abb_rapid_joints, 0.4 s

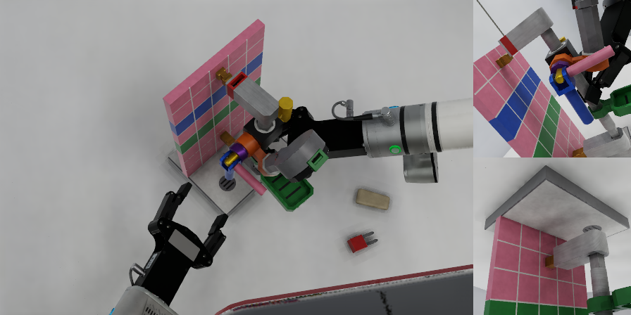R joints 36 97 -144 -39 -19 -52 234, 366 -22 148, 20 88 -43, -97 22 0, 16. L joints 5 -107 154 67 -44 38 56, 302 70 126, 80 -53 -28, -59 -62 -52, 58. Camera 100 55 831, 35 -6 -93, -16 -99 0
T_ROB_R: MoveAbsJ [36.2,96.9,-144.2,-39.4,-19.1,-51.9,233.8], vmax, fine, tool0;
T_ROB_R: g_MoveTo 15.9;
T_ROB_L: MoveAbsJ [4.7,-107.2,154.1,67.1,-43.8,38.0,56.1], vmax, fine, tool0;
T_ROB_L: g_MoveTo 57.7;

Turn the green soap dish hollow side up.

T_ROB_R: MoveAbsJ [36.3,97.6,-144.0,-37.9,-19.0,-52.7,233.2], vmax, fine, tool0;
T_ROB_R: g_MoveTo 0.0;
T_ROB_L: g_MoveTo 59.0;
